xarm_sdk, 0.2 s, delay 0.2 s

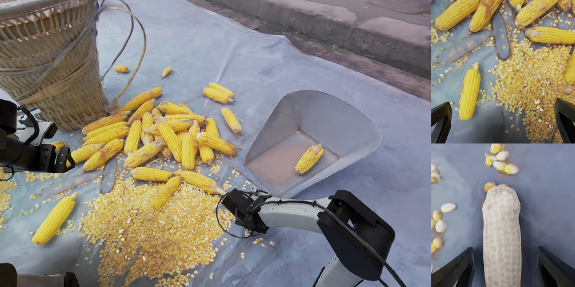R 259 -188 18, 45 -19 -87, -34 -94 2, 61. L 277 399 305, 47 1 -88, 1 -100 -1, 98. Camera -119 -35 798, 70 -2 -72, -1 -100 2
right.set_servo_cartesian([259.0, -187.7, 17.9, 178.6, -29.2, -19.5])
right.set_gripper_position(527)
left.set_servo_cartesian([276.6, 398.6, 305.3, -179.5, -28.2, 0.1])
left.set_gripper_position(850)

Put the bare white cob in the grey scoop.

right.set_servo_cartesian([260.3, -186.3, 18.3, 179.1, -29.4, -19.7])
right.set_gripper_position(0)
left.set_servo_cartesian([276.5, 398.6, 305.5, -179.5, -28.2, 0.1])
